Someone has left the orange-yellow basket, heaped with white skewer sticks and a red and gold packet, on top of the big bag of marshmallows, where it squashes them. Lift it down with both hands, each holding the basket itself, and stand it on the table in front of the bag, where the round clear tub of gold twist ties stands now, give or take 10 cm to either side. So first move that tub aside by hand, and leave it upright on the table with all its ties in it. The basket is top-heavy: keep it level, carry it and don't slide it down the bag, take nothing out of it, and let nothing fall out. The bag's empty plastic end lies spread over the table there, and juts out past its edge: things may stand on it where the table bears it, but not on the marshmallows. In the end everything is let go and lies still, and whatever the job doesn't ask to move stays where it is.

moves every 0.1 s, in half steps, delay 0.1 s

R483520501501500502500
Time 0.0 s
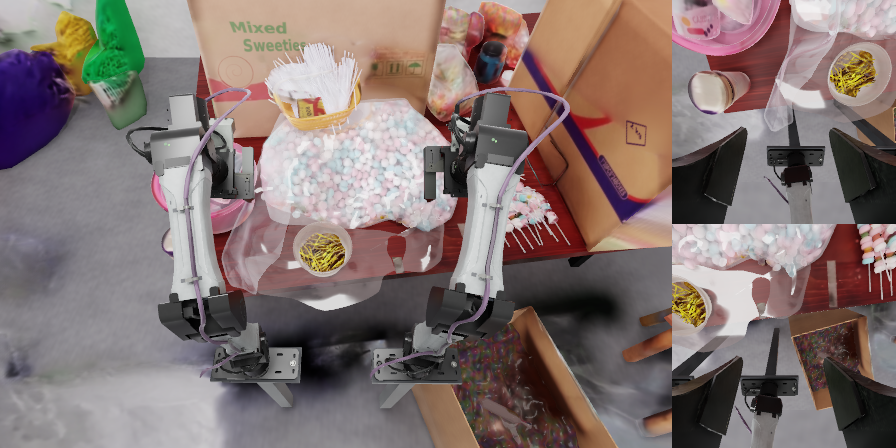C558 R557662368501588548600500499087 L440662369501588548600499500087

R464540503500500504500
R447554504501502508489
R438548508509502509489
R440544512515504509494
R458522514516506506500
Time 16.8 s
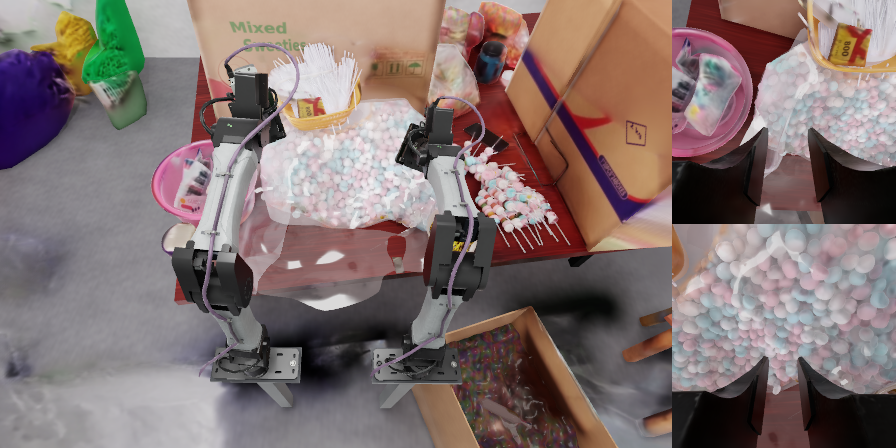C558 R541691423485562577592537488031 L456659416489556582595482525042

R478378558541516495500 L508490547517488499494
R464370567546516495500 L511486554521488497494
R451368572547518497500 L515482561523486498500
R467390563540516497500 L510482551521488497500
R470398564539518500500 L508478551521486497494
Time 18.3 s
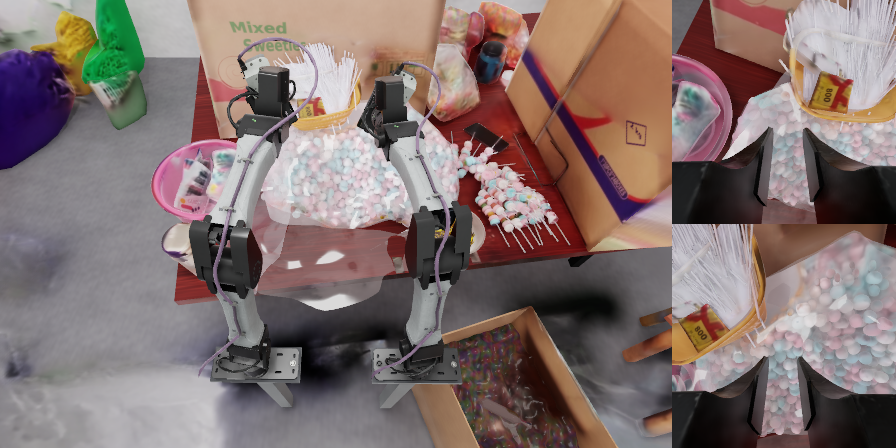C558 R519671439495545589591538486031 L460660433480543588592476532031

R493418534530512504500 L504474524514494498500
R494420531529512502500 L504472523514494498500
R498424529529510502500 L505474520513494499500
R501428526528510503500 L504474518513494499500
R503430525528510503500 L503474516512494497500
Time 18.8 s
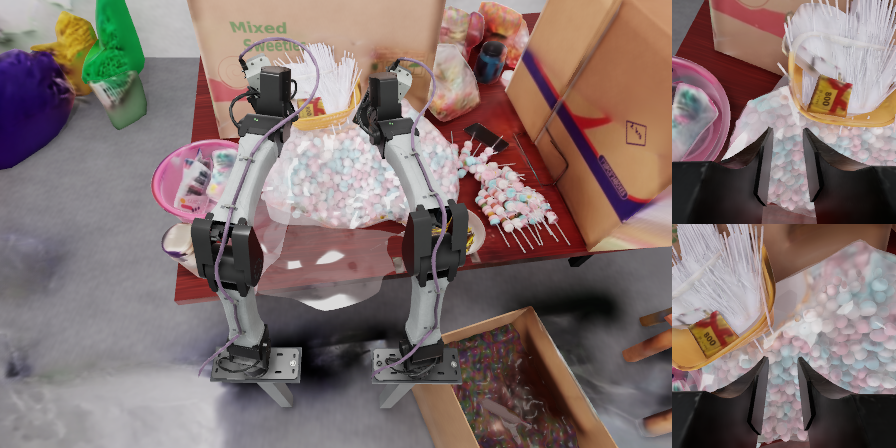C558 R517669440496543590591539486031 L461660434480542588591475533031

R504430524528510503500 L503474516512496497500
R504430524527510501500 L501474517512496497500
R503430525527508501500 L501480513510496498500
R502432523525506502500 L501488508506498499500
R500446520521504504500 L502494504
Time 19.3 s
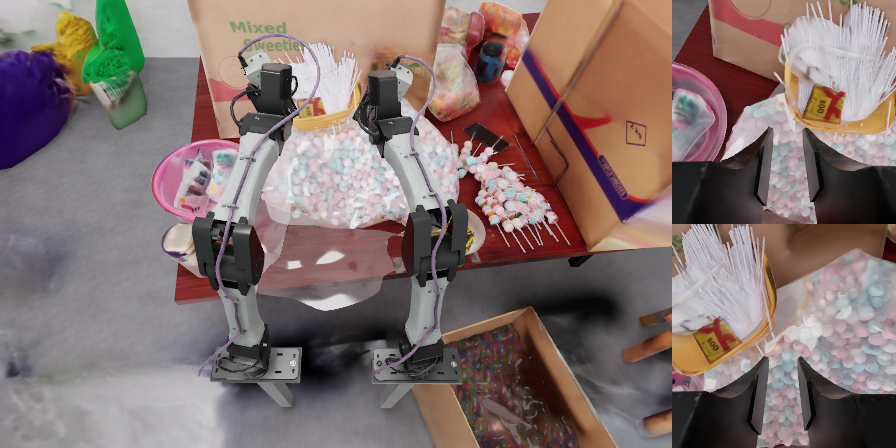C558 R518664442499537593591540485031 L461657436478538590590473533031

R501466513514504502500
R499482507507502501500
R499490503
R498496501
hold
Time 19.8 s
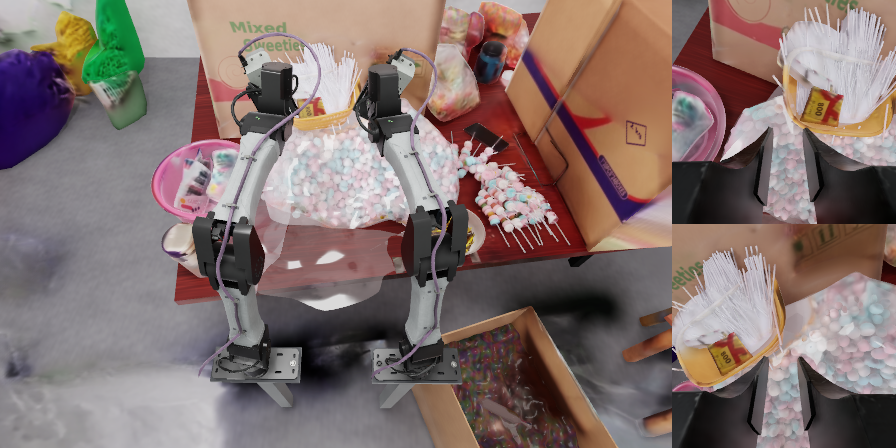C558 R518660443500532595590541486031 L461657436478537590590473533031

R499504498
R499504498
R499504498
R499504498
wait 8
R499508518 L493504519
R499514536499500498500 L486508537
R498522560 L476516559499502498500
R502532572498502496500 L467528572
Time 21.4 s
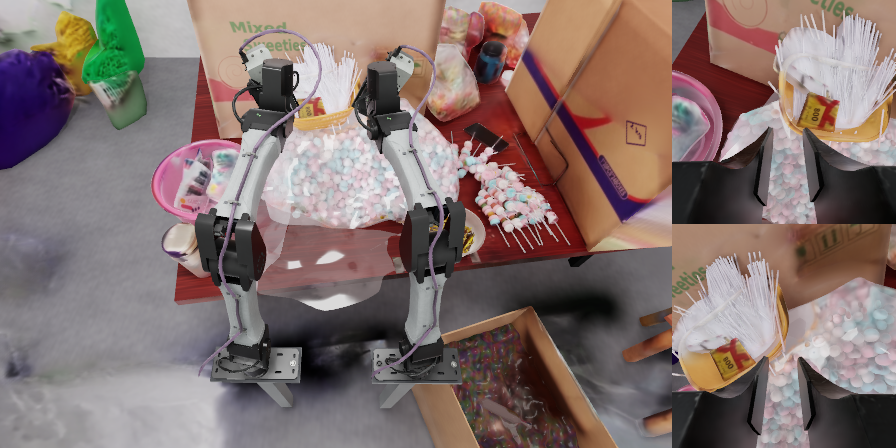C558 R517660448500530595590542487031 L461657441478536591590472533031

R507530560 L464526562495504498500
R508534556498502495500 L467526563495506498500
R508534556497502493500 L473526562494508496500
R508526551498502495500 L477526552493508499500
R508538542495502494500 L481548541488508499500
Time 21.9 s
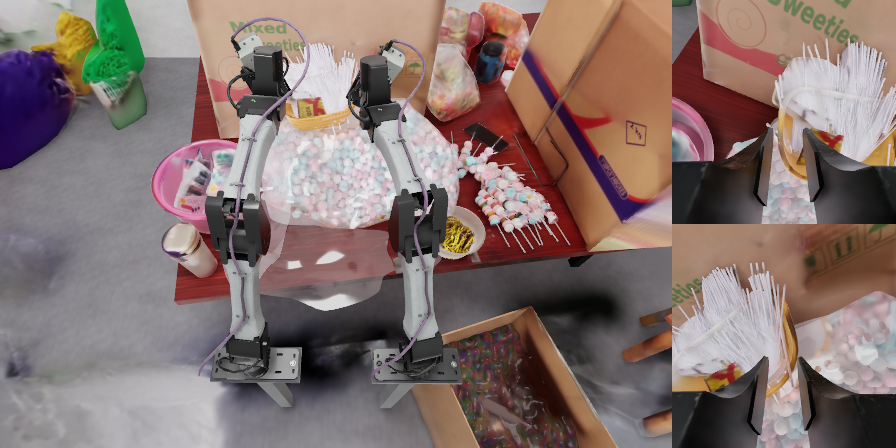C558 R514665463500528596590542488031 L455658458479533592589468532031

R510548533492502493500 L486562533485508500500
R509550529492502493500 L494566527487506501500
R507550525492502493500 L498566521487506501500
R508540514493502494500 L498550510490506502500
R507536510495502494500 L500546509492506501500
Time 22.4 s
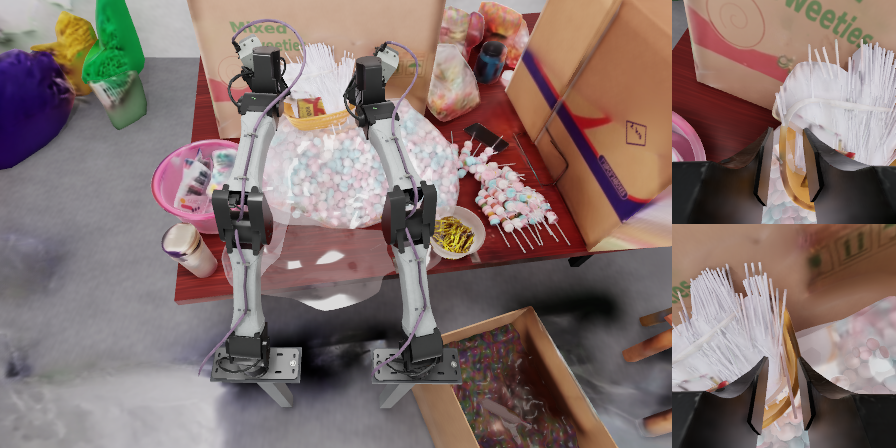C558 R513672468500529596590542487031 L454665462480536591589468533031

R509530509497502493500 L500548509494504501500
R509532511498502495500 L500554511494504501500
R510532513498502495500 L502548510494504501500
R509532516498502495494 L502538510496504502489
R509528516499502494494 L504536509498504501489
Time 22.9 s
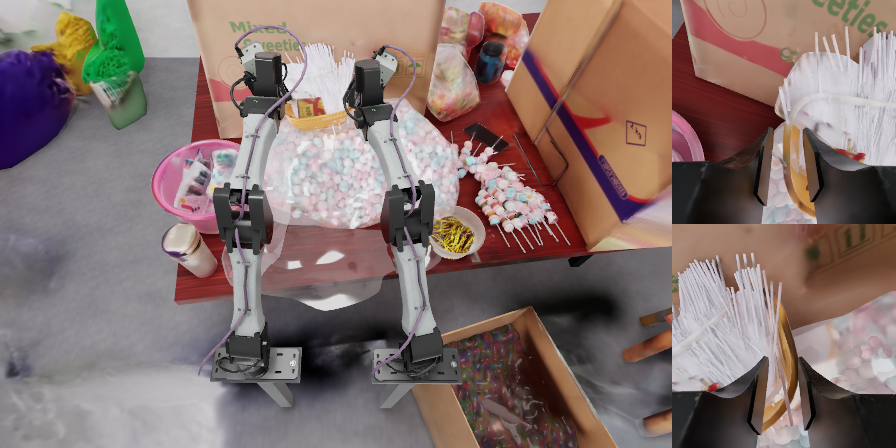C558 R512675469500531595590541486029 L454669463480538590589469533027

R507524516 L504542509496504502493
R507516515 L504544509
R507510515503502497500 L502532510
R506510513 L500530509
R507512510 L501532506
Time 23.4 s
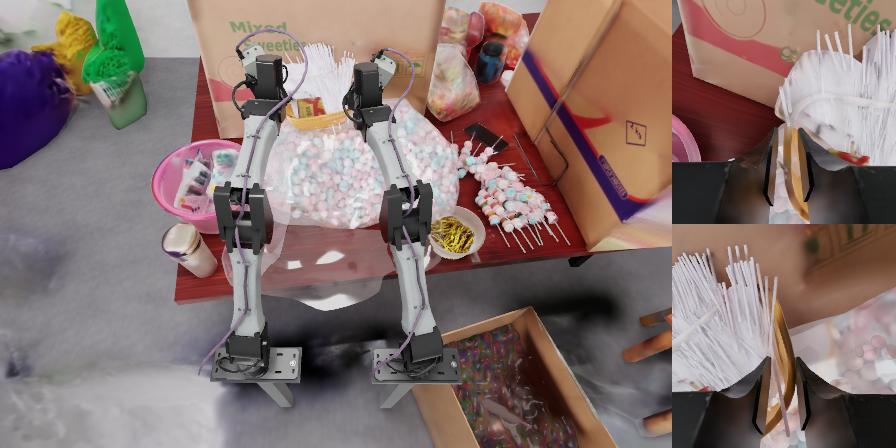C558 R512677470500531595590541486025 L454671464480537591589469533020

R507514510 L500534504
R507514510 L500534504496504500500
R507514510 L499528503
R508514507 L503516503
R507514506 L505502502
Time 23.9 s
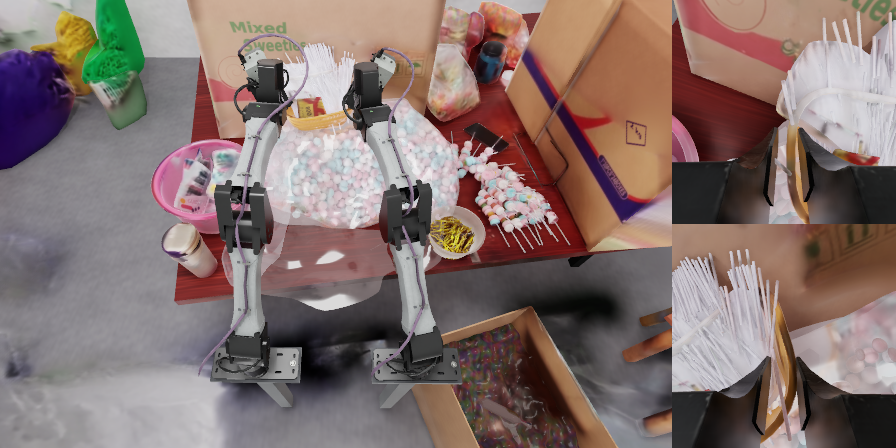C558 R512677471501530595590541487025 L455676464481539590590470532020

R505516502 L503498501
R505516502
R503516501
R503518501
R502516499
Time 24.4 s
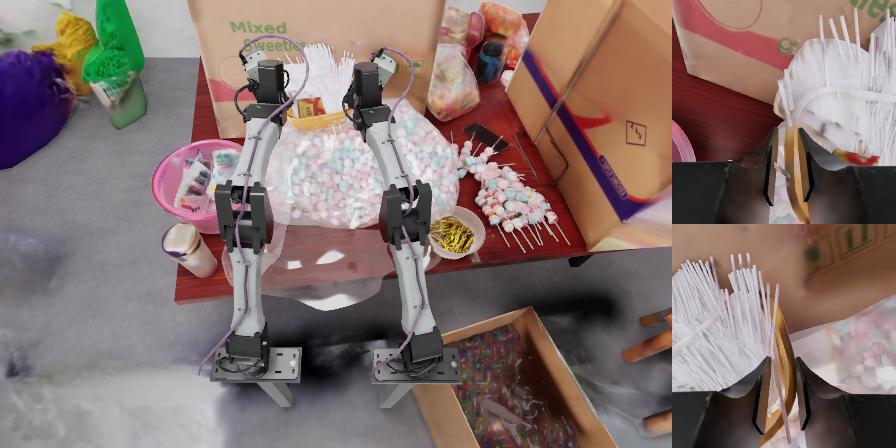C558 R513677472501529596591540487025 L455676465482539590590469531020

R502516499 L499496498
R505516496 L499496498
R507516492 L499496498
R505520491
R503524488 L499496498
R503524483490500498500
R503524481488500497500
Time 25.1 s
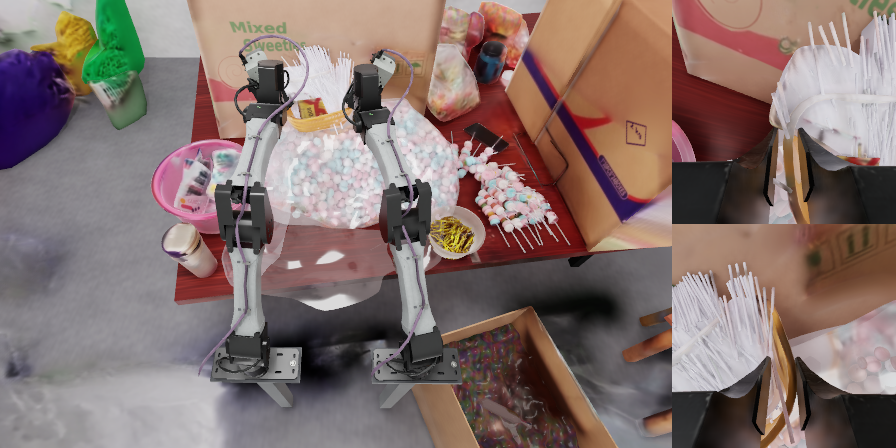C558 R513677473501525597590541488025 L455676465482539590590469531020

R503524481488498497500
R503524481488500497500
R503524481488500497500
R503524481486498498500
R504524480486500498500
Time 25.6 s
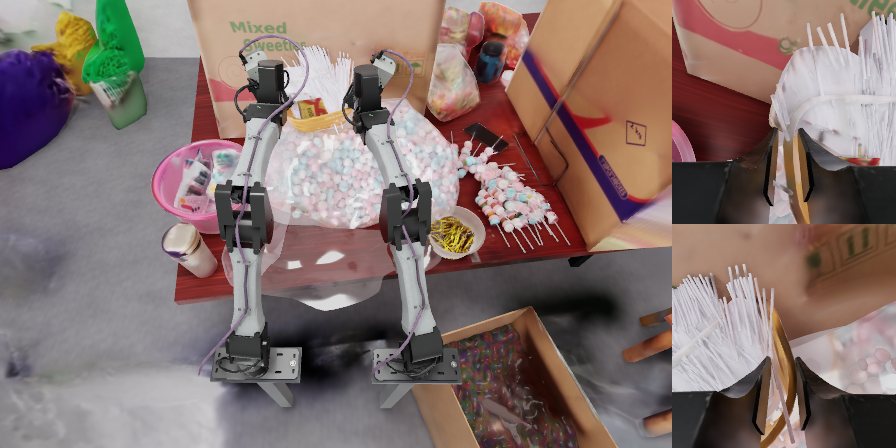C558 R513677473501525597590541488025 L455676465482539590590469531020

R504524480486498498500
R502524479486498498500
R503524481486498498500
R504496480488502497500
R507466481490506498500
R507468481493506499500
R508466488
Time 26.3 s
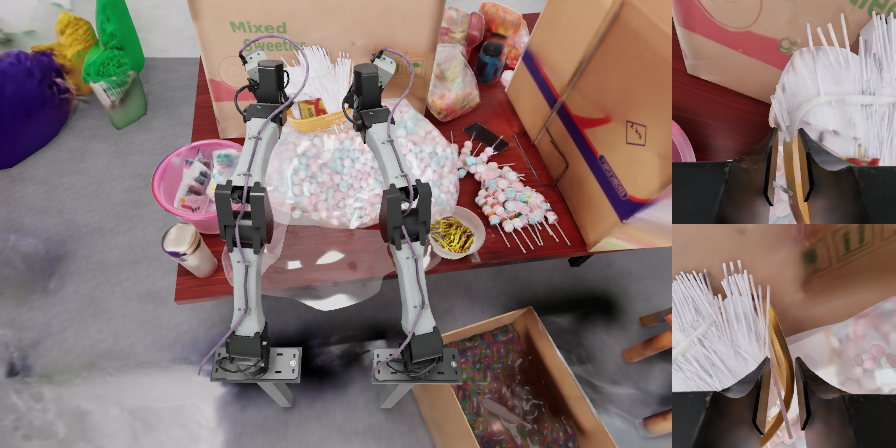C558 R514677472503529596591540485025 L455676465482539590590469531020

R508470488
R507464490
R505460491505502502500
R503460492505502502500
R503460492505502502500
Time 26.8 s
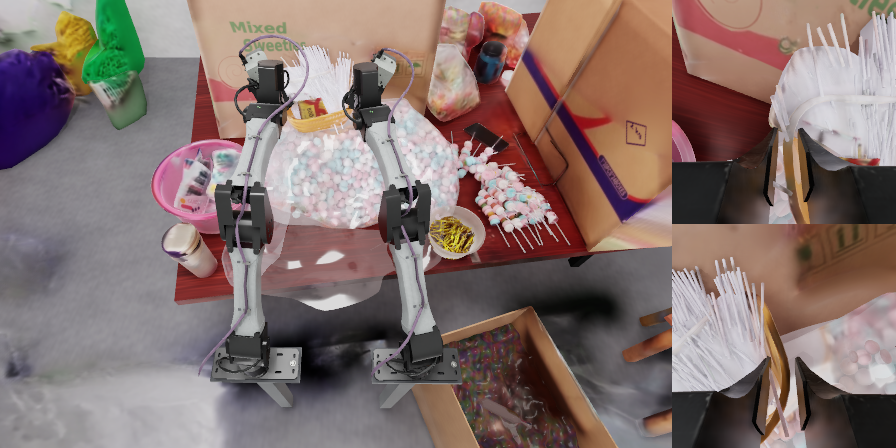C558 R514678472505531595591538483025 L455676465482539590590469531020

R504458494506502504500
R500454496508502503500
R499456498508500503500
R499468498508500503500
R499482498
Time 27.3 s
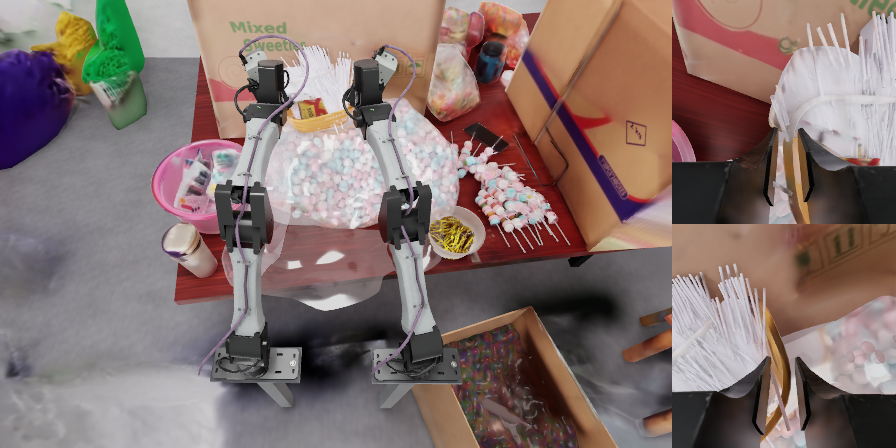C558 R515674471505530595591539483025 L455676465482539590590470531020

R499492498
R499490498
R499490498
R499486498
R498484501
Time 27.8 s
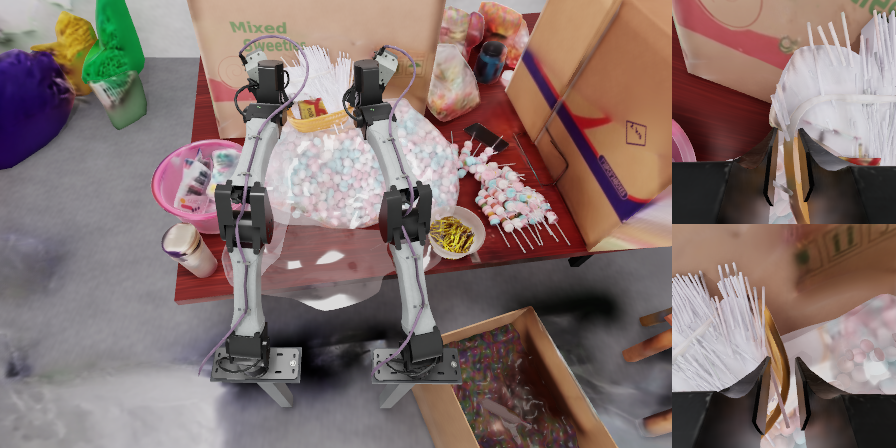C558 R515675470505531595591539482025 L455676464482539590590470531020

R497486503
R497492503
hold
hold
hold
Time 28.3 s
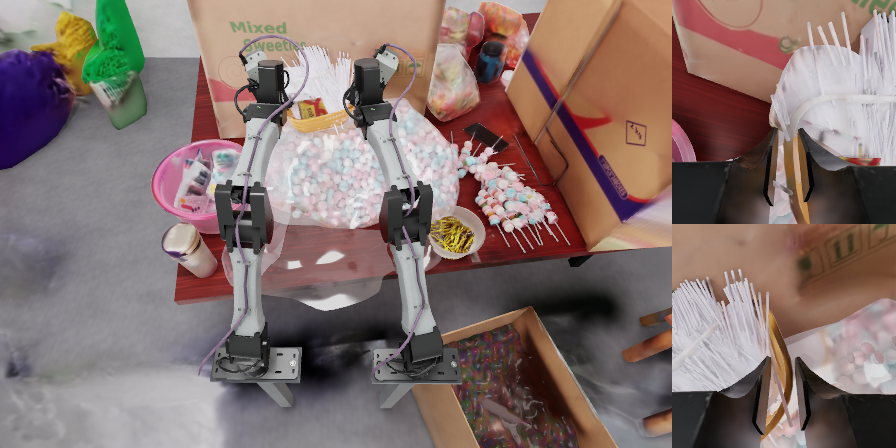C558 R515673471505529596590540483025 L455676464482539590590470531020

R497510503500502500500
R496516506499504498500
R497522508499506498500
R496526506498506496500
R495532509498506496500
R491540509497506497500
R492548510494508496500
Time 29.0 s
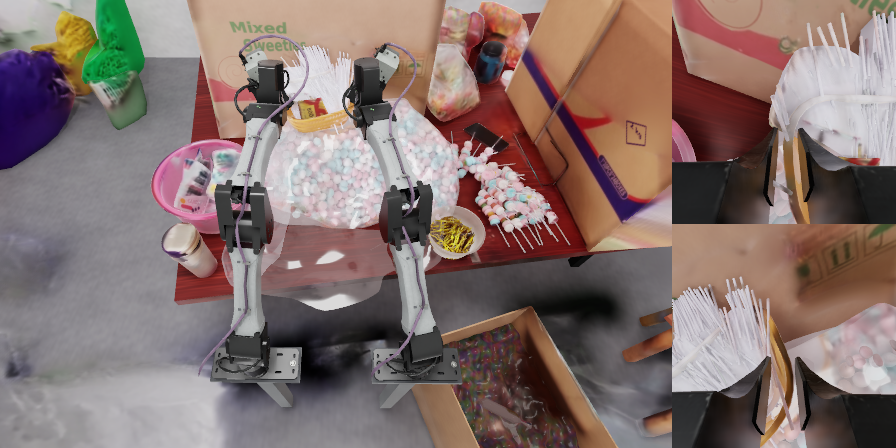C558 R515672472508526596590540482025 L455676464482539590590470531020

R492556510494508496500
R493558510492506497500
R493558510492504497500
R493562510489502496500
R493564510489502496500
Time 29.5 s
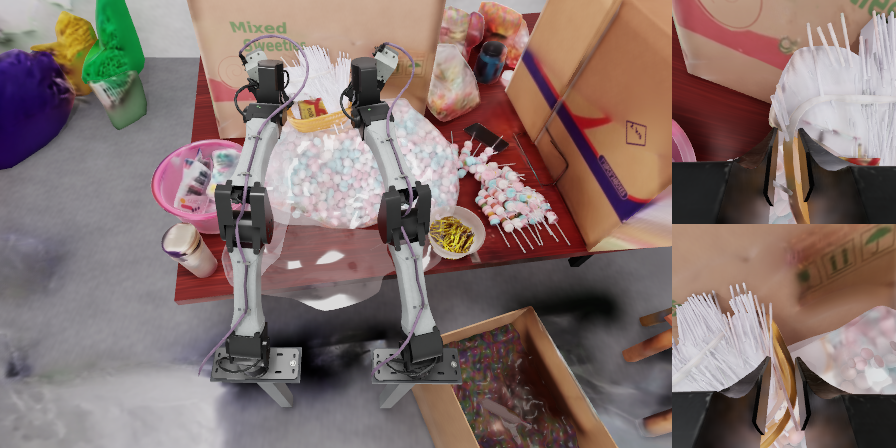C558 R515671472510524597589540481025 L455676464482539590590470531020

R493564508489502496500
R493564508489502496500
R493564508489500496500
R494556507489500496500
R498542505492500497500
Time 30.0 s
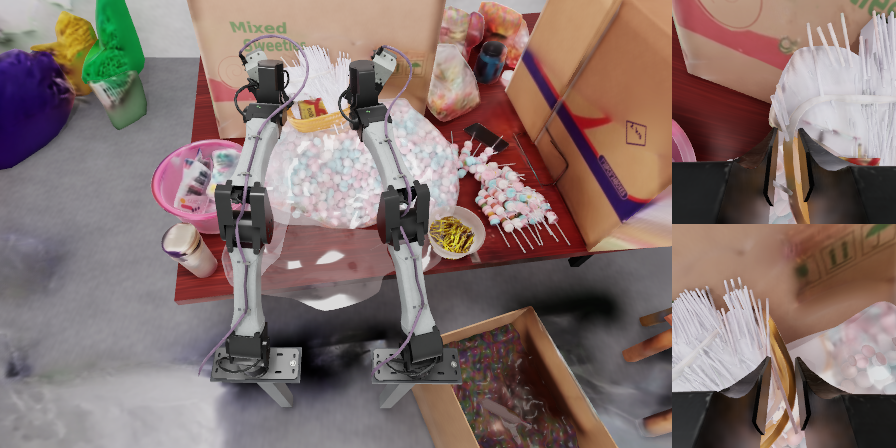C558 R514676472511526596590539479025 L455676464482539590590470531020

R501520502
R502508499
R499508498
R499508498
R500508500
R502508499
R499508498
R499508498
R502506499
R500506500
R499506498
R501508497
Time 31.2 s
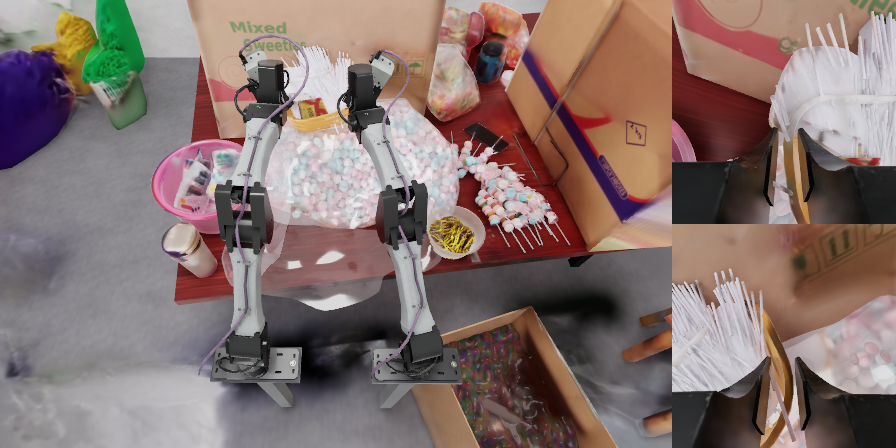C558 R514677473512526596590539478025 L455676464482539590590470531020

R501508497
R501508497
R501508497497500499475 L500500500500500500480
R501508497497500499475 L500500500500500500480
R499504498497500499489 L496502500499498503491
